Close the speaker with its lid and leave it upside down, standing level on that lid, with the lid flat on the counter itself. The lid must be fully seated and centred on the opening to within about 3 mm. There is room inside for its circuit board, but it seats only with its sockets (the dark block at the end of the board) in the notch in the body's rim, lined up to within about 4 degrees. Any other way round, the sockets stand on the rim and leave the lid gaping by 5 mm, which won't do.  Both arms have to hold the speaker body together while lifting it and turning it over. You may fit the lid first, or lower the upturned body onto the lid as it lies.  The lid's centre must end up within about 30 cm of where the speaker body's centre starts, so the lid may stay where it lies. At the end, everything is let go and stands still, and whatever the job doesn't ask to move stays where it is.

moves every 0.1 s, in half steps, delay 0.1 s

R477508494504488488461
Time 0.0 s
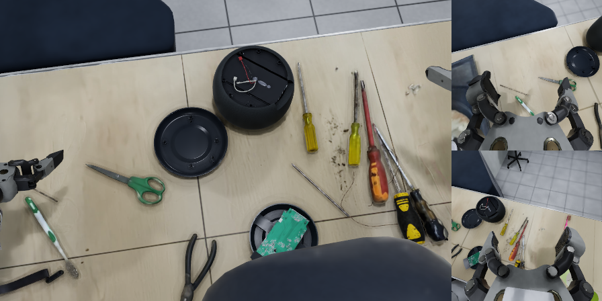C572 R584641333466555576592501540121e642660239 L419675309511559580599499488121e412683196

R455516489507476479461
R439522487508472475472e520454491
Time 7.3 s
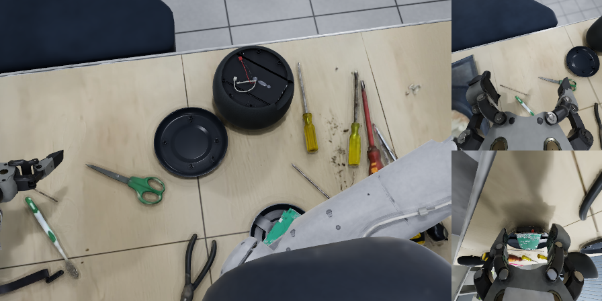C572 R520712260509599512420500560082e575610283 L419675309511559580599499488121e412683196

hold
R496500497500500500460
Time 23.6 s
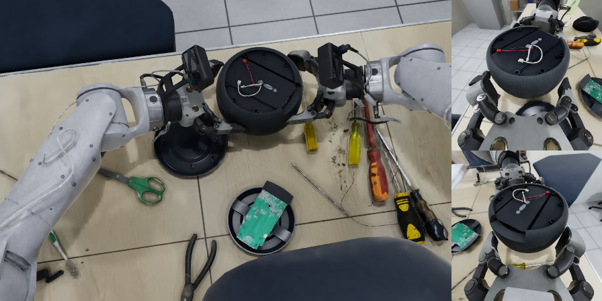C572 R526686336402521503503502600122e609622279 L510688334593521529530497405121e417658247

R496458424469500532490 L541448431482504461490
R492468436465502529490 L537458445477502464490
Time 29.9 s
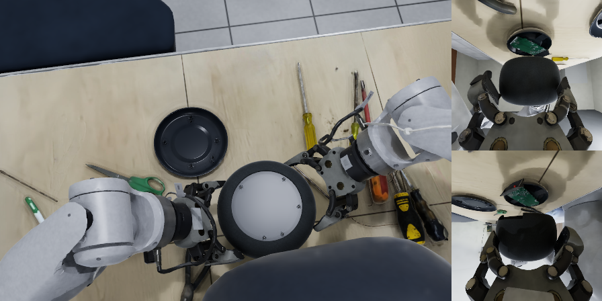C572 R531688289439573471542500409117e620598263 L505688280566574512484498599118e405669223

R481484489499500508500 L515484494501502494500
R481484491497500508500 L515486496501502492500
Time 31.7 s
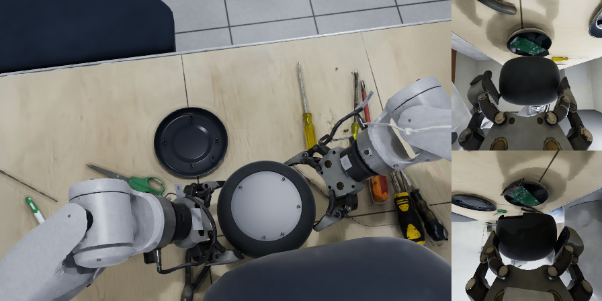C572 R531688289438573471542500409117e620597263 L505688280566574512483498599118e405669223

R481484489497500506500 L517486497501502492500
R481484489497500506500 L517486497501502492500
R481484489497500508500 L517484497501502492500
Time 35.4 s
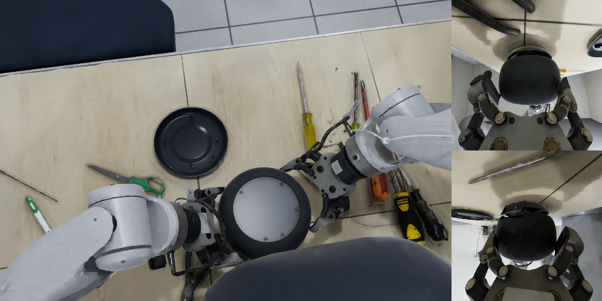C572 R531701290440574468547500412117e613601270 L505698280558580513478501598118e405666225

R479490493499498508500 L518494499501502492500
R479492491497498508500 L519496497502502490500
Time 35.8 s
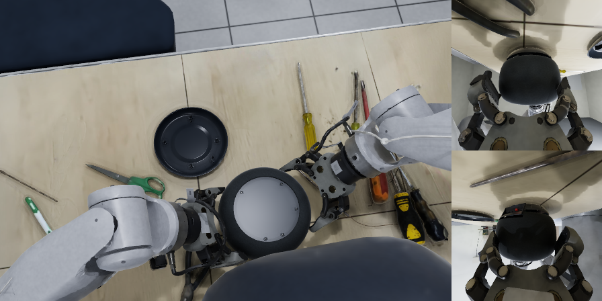C572 R531702290440574468547500412118e612601270 L505699280559580513478500598118e405667224

R478492488497500508500 L517498495501502492500
R478494488497500508500 L517498495501502492500
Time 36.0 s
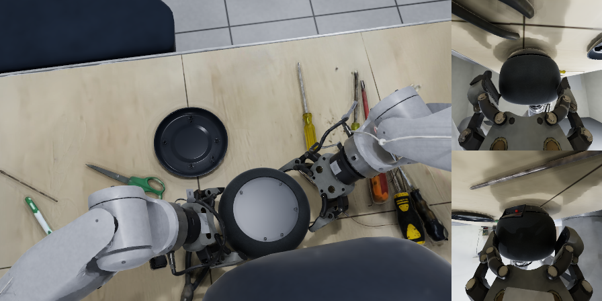C572 R531703290440574468547500412118e610601271 L505700280559579513478500598118e405667224

R478494488497500508500 L517498495501502494500
R479494491497500508500 L519498497501502494500
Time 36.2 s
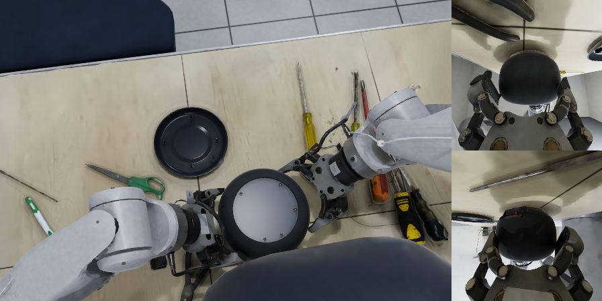C572 R531703290440574468547500412118e610601271 L505701280559579513478500598118e405667224

R500500500500500500500 L500500500500500500500
hold
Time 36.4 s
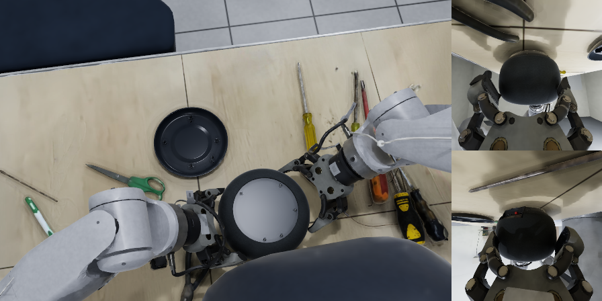C572 R531703290440574468547500412118e610601271 L505700280559579514478500598118e405667224

hold
hold
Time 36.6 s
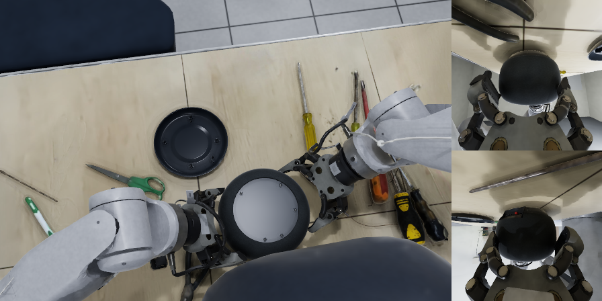C572 R531703290440574468547500412118e610601271 L505700280559579514478500598118e405667224

hold
R504498503500500502514 L494498497500500500514
R509496505 L488496496
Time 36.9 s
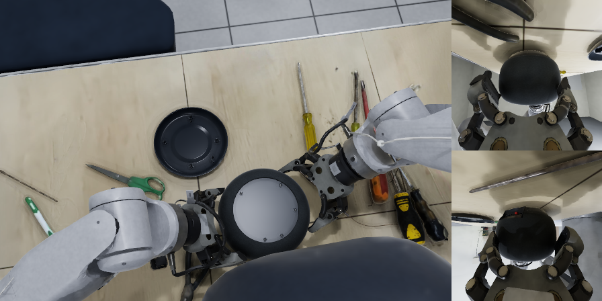C572 R531703290440573468548501412118e610601271 L505701280559580513478500598119e404667223

R526482514 L473480494
R539468520 L459466492
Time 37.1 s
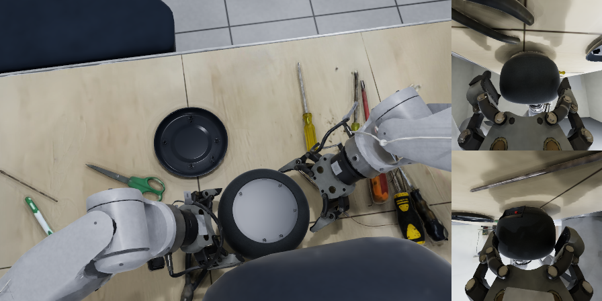C572 R534701291440573467548500412119e612600270 L502699279559580513478500598120e402664221

R536450526e513470472 L460450494
R529440523e505460470 L468438497
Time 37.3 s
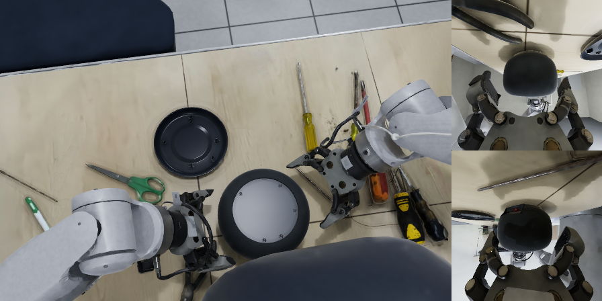C572 R537698292439572467547500412119e613598268 L499695278559580513478501598120e400662220

R520438515 L480436499
R513442510 L486440502
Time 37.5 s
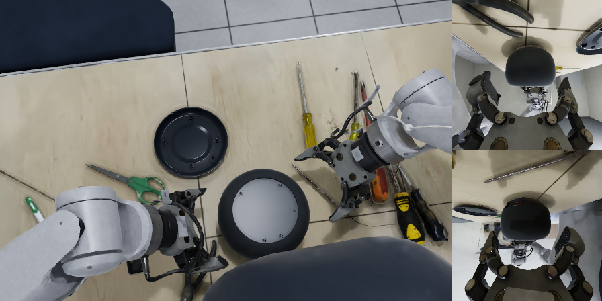C572 R539692294440573468547500412119e614595265 L496689278559580513478501598120e398659220

R505464505 L496462501
R503488505e491486495 L497484504
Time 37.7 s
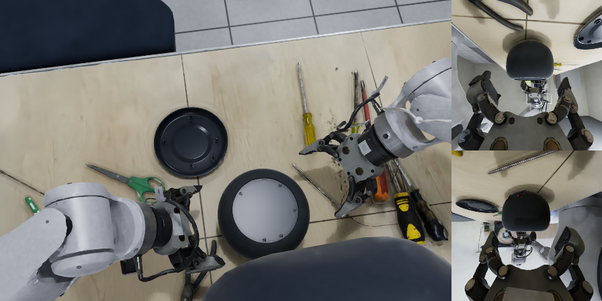C572 R539687295439573468547501412120e614592263 L496685278559580513478500598120e398657221

Re490492500
R504502501
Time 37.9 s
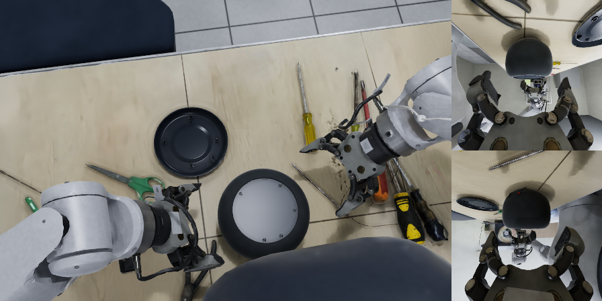C572 R539687294440573468547500412120e613592263 L496685278559580513478500598120e398657221

hold
hold
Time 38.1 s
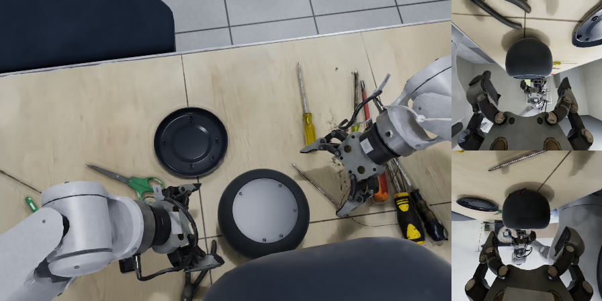C572 R539687294440573468547500412120e613591263 L496684278559579513478500598120e398657221

hold
hold
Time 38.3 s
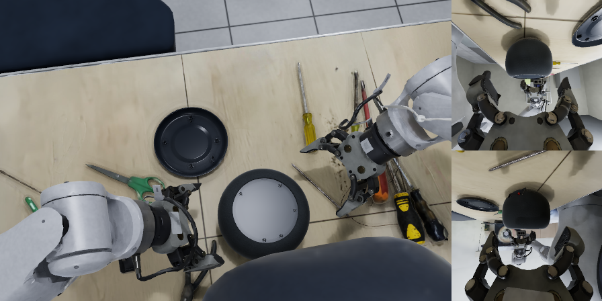C572 R539687294440573468547500412120e613591263 L496684278559579514478500598120e398657221

hold
hold
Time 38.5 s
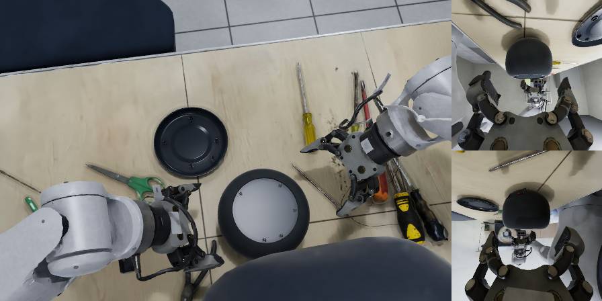C572 R539687295440573468547501412120e613591263 L496684278559579514478500598120e397657221

hold
hold
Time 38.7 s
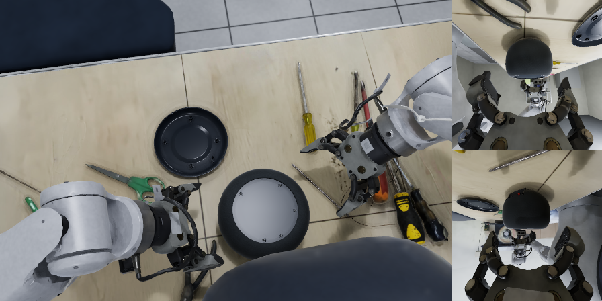C572 R539687295440573468547501412120e613591263 L496684278559579514478500598120e397657221

hold
hold
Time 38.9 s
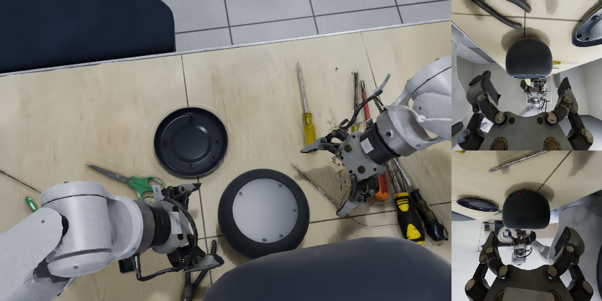C572 R539687295440573468547501412120e613591263 L496684278559579514478500598120e397657221

hold
hold
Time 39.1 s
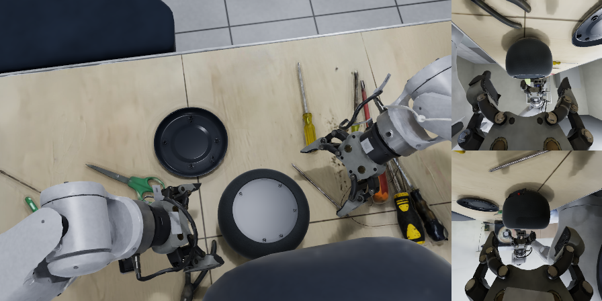C572 R539687295440573468547501412120e613591263 L496684278559579514478500598120e397657221

done
